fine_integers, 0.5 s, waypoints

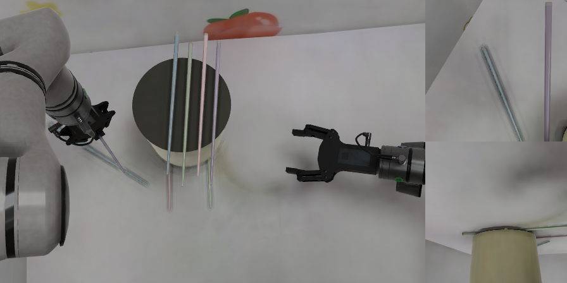R 310 -149 124, 39 85 -36, -91 41 -3, 62. L 412 184 163, -1 0 -100, 40 -91 0, 4. Camera 183 34 902, 22 -5 -97, -22 -98 0
30986,-14888,12401,-11157,16763,7222,6200,41176,18422,16290,-30727,-6492,132,441

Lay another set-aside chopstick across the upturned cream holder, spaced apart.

30984,-14882,12396,-11175,16747,7225,6200,40560,10958,24687,-31362,1902,2,0
